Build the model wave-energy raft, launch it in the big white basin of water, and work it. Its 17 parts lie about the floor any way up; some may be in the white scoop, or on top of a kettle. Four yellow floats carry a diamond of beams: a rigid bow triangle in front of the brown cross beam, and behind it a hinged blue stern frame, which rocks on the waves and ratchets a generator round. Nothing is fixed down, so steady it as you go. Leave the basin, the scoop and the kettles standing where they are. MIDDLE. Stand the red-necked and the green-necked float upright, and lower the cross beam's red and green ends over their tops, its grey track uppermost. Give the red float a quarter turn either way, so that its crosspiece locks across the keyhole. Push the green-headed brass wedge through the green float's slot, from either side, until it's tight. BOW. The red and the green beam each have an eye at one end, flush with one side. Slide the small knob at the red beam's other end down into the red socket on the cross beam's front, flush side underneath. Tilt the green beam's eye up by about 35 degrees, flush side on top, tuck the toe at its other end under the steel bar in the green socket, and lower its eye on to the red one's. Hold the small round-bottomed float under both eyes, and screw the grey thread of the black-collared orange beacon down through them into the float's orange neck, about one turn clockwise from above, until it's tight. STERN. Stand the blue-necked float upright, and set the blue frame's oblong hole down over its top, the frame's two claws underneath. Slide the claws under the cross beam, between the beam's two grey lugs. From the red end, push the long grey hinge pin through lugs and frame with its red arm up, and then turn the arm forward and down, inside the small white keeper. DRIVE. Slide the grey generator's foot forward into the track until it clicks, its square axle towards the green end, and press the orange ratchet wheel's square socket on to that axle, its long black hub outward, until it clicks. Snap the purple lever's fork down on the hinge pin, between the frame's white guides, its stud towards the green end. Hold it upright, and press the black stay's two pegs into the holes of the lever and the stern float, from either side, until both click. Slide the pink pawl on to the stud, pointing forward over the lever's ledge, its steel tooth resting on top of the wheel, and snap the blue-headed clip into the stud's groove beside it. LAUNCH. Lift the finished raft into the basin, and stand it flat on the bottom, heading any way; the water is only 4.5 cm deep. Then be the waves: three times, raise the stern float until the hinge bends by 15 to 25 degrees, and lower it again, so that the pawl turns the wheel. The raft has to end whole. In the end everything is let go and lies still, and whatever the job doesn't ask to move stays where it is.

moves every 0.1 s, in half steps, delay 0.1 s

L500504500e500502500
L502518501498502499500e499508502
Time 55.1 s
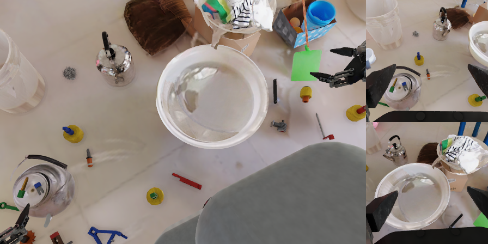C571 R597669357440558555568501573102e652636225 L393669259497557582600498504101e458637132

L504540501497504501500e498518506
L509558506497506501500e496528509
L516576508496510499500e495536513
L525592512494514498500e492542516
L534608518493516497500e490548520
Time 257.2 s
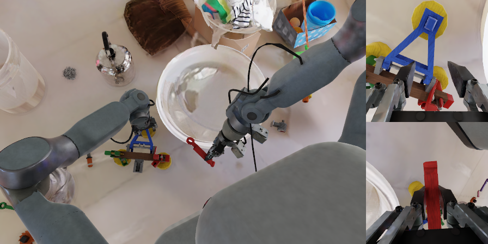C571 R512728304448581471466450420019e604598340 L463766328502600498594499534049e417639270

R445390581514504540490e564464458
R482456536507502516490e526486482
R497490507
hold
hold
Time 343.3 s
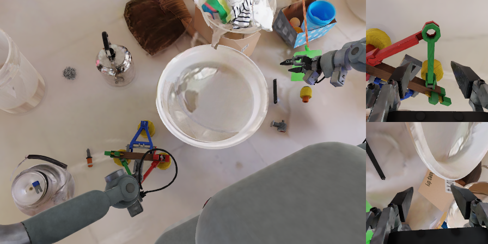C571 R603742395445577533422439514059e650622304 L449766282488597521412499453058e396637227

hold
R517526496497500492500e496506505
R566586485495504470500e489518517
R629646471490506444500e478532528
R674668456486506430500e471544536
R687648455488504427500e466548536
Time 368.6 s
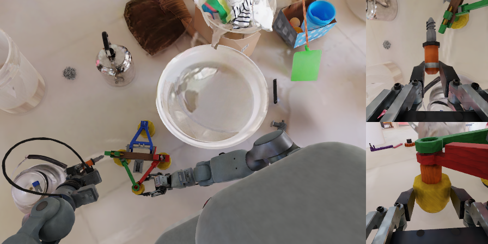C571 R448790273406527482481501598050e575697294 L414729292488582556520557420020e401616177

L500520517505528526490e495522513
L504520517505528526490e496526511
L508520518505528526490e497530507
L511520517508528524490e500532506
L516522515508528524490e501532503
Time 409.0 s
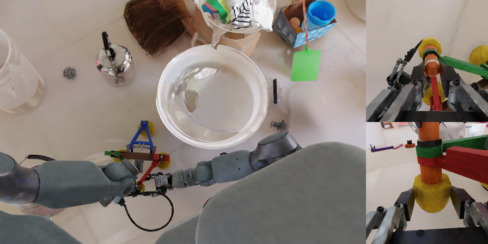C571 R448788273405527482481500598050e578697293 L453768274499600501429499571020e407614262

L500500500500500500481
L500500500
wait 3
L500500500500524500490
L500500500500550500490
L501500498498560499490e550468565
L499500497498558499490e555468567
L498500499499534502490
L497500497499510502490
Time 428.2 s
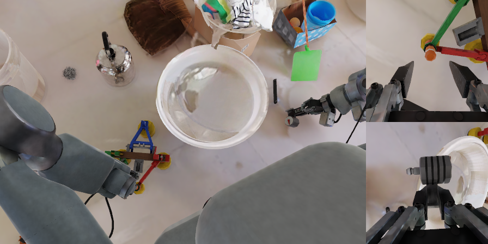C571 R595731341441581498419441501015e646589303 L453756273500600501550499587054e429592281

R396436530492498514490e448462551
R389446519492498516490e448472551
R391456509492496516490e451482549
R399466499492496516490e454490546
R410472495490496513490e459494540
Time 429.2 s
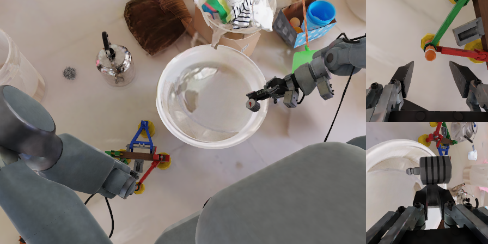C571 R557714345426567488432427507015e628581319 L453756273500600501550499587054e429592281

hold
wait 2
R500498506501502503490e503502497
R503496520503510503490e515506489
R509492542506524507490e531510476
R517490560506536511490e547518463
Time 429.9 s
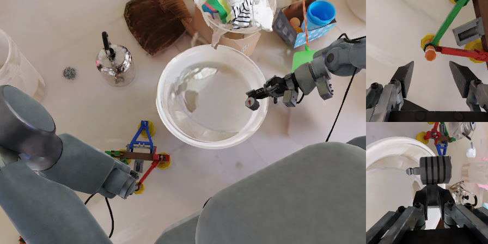C571 R557713350424565495435425510015e632583317 L453756273500600501550499587054e429592281

R524488570507544516490e559528454
R529490580506552517490e564540446
R531496585503560520490e568556441
R526506581499564525490e566574442
R517520571493564529490e560594446
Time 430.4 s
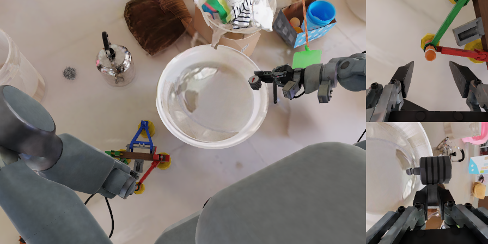C571 R565711371422551536460415535015e645595305 L453756273500600501550499587054e429592281

R501536558485562533490e548610454
R472552543477558536490e532624467
R436566526468552539490e512636485
R394574508461542539490e492640503
R351574487457530539490e469638524
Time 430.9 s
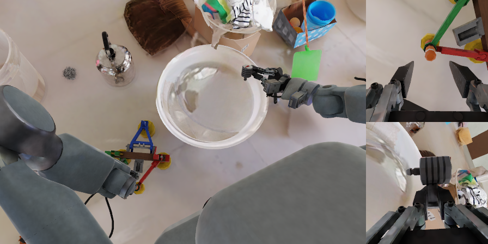C571 R557726382434542563512424563015e651624300 L453756273500600501550499587054e429592281

R310566464451518537490e446630543
R276552440449504532490e427616561
R256528420451492526490e409596574
R254510398453482520490e394574583
R268492379458474514490e387550587
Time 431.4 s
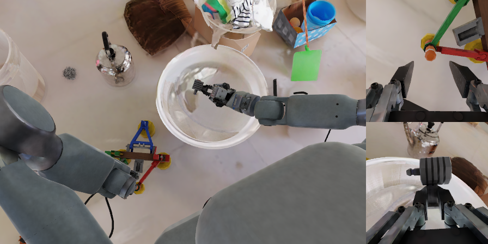C571 R503740365426550544530466589015e634650313 L453756273500600501550499587054e429592281

R295480366463470507490e385526586
R325474361468468500490e384506581
R358474363474466496490e390490573
R392476374481466495490e401480562
R424484393486470492490e414474550
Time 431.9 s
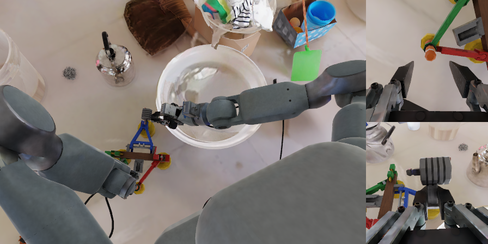C571 R462736330419558507504494600015e608654331 L453756273500600501550499587054e429592281

R450490414489476489490e429474539
R469494441495484491490e448476529
R483496466498490495490e468484515
R493498484e487494506
R498500495
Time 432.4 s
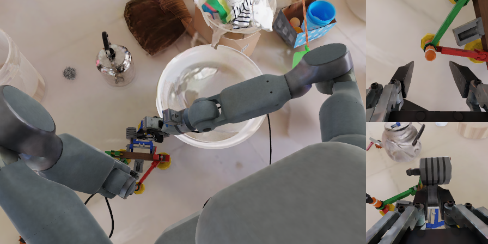C571 R455734317422562494492500600015e596650338 L453756273500600501550499587054e429592281

hold
hold
hold
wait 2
L500500500500498500500e497500497
L501500503501488498500e485500490
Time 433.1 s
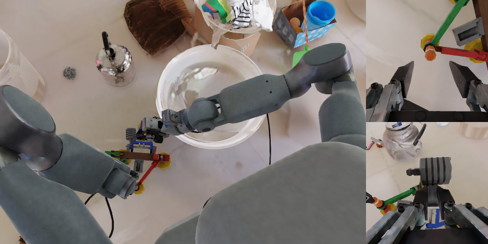C571 R454734316422563493491500600015e595650338 L453756273501600501549499587054e428592280

L502498505500474496500e470502478
L505498510500460494500e456506465
L508496518499450491500e444508452
L509494521498440489500e435512440
L509490525500432485500e431514428
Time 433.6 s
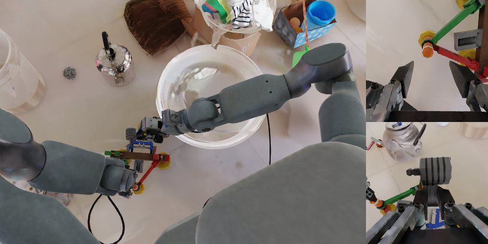C571 R454734316422563493491500600015e595650338 L455755275506600501519498598054e419593272

L513486527498426482500e430518417
L514480531496422477500e429522406
L514474540496418473500e435524397
L510466547495416468500e440526389
L506456552496418466500e449528383
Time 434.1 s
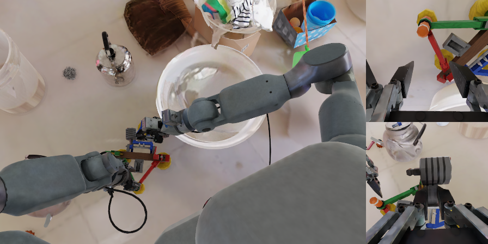C571 R454734316422563493491500600015e595650338 L459749283526596508444509582054e401599246

L498448559497418464500e459530381
L492442565498422461500e469530383
L481436566500426461500e479530384
L470432566502430462500e487528390
L463430561504438463500e495528397
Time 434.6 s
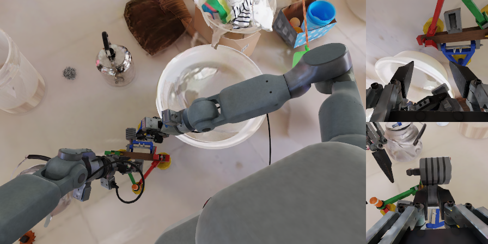C571 R454734316422563493491500600015e595650338 L458733299546583531412538528054e393606217

L455432555505446465500e502524408
L454438546505454470500e505520422
L458448537506462474500e508516436
L465462525505472483500e507512454
L477478515502484490500e505508472
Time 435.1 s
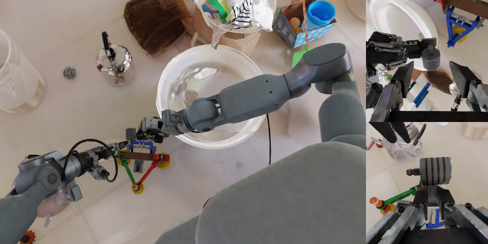C571 R454734316422563493491500600015e595650338 L448718309549569553420560497054e394611199

L489490506501494496500e502504490
L495498502
hold
hold
hold
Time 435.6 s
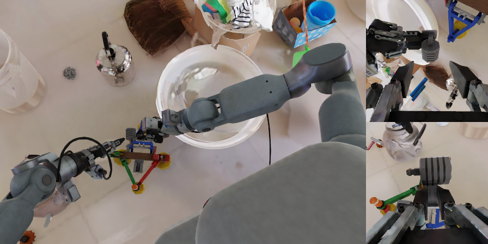C571 R454734316422563493491500600015e595650338 L447717310549568555421561495054e394611198

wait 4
L506508507
L512516513499502497500
L518522514
L514522514496502499500
L515518512
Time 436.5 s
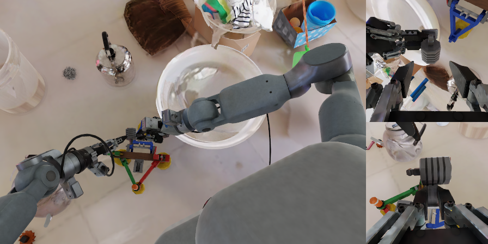C571 R454734316422563493491500600015e595650338 L449720313551568553422562496054e393611203

L510516513
L508512507498502499500
L509512506
L510512508
L512512507
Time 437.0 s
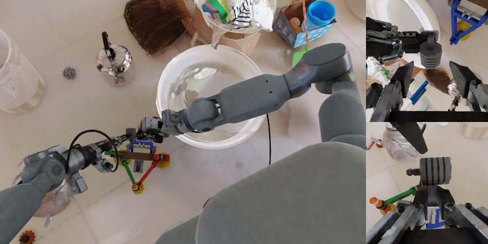C571 R454734316422563493491500600015e595650338 L451723315551568552422562496054e393611209

L508510507
L508510507
L508510507
L507508505499500497500
L506506502
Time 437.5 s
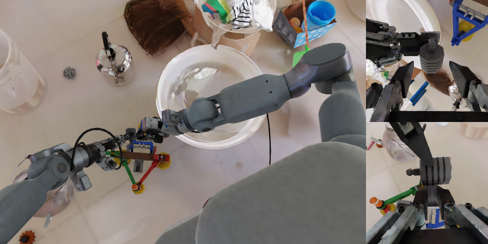C571 R454734316422563493491500600015e595650338 L453725317551568552422562496054e392612213

L505506504
L507506505
L507508505
L507508505
L509508506
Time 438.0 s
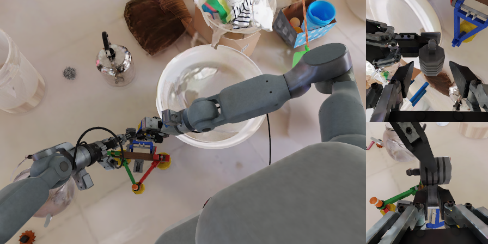C571 R454734316422563493491500600015e595650338 L454727318552568552422563496054e392613216

L506508507
L507508505
L507508505
L507506505
L504504501500500500460
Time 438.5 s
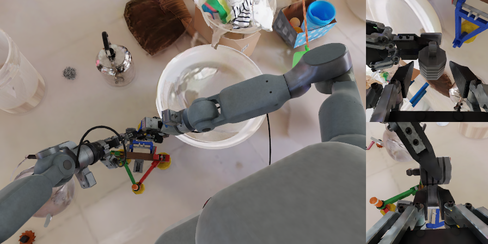C571 R454734316422563493491500600015e595650338 L455728319552568552422563496054e392613218

L502502501500500500460
L503502499498500499460
L503502499498500499465
L503502499498500499465
L501500498500500500465
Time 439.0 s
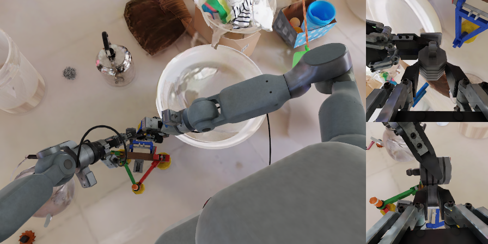C571 R454735316422563493491500600015e595650338 L455728320552568552422563496036e392613219

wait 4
R500500500500500500514
R500500500500500500511
R500500500500500500509
hold
hold
hold
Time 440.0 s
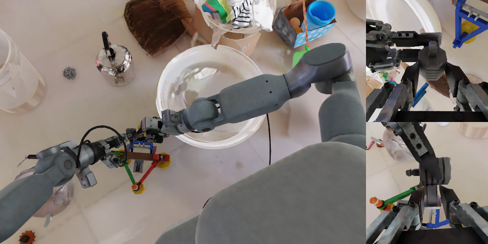C571 R454734316422563493491500600024e597649338 L455728319552568552422563496036e392613219

hold
R527478502
R554456504
R552462505500500500518
R530474499500500500518
R522484498500500500530
R522486500500500500521
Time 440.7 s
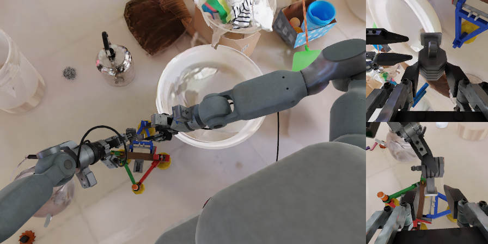C571 R463727317422562494491500600042e605645337 L455728319552568552422563496036e392613219

R515494500500500500513
R507498498
hold
hold
hold
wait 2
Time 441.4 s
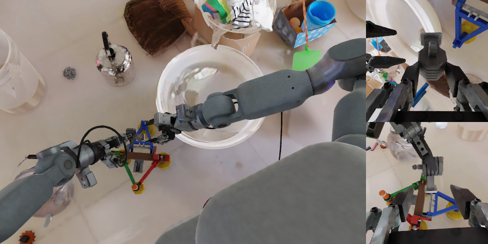C571 R465726317422562494491499600058e607644336 L455728319552568552422563496036e392613219

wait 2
R510530497499502497500e499510497
R537600489498512493500e500538485
R575678467501520487500e501568470
R609716429498522482500e504586457
R617694410497518481500e506580453
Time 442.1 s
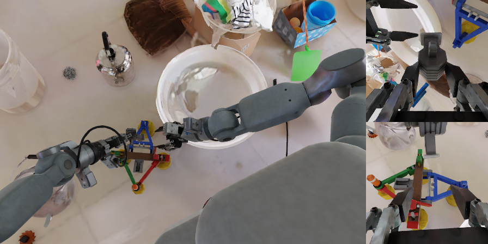C571 R474748314424565502501498600058e608651333 L455728319552568552422563496036e392613219

R586628424499510487500e505554465
R539556461500504496500e500524483
R506512490
hold
hold
